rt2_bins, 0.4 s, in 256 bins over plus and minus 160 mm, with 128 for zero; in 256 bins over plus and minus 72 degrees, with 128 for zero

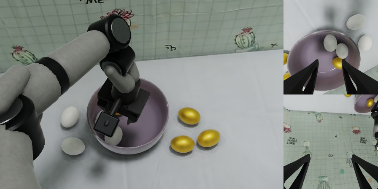R 279 -248 400, 80 3 -60, -1 100 3, 89. L 435 54 112, -1 18 -98, 56 82 14, 50. Camera 23 81 848, 53 -10 -84, -19 -98 0

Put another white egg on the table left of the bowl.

0 128 128 128 128 128 128 3 125 135 93 128 128 137 111
